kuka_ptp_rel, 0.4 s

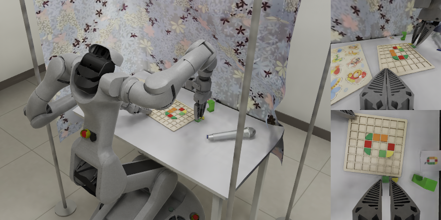R joints 35 -2 -142 -62 72 -30 47, 572 -48 31, 0 7 -100, 100 -2 0, 27. L joints 106 27 -7 -142 -26 52 -1, 451 194 19, 75 -25 -61, -32 -95 0, 0. Camera -855 -990 1234, 64 52 -56, 63 -77 0

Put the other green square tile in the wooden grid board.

R: PTP_REL {A1 -1.38, A2 0.72, A3 -0.04, A4 1.48, A5 -0.13, A6 0.17, A7 -0.15}
R: GRIP(26.4)
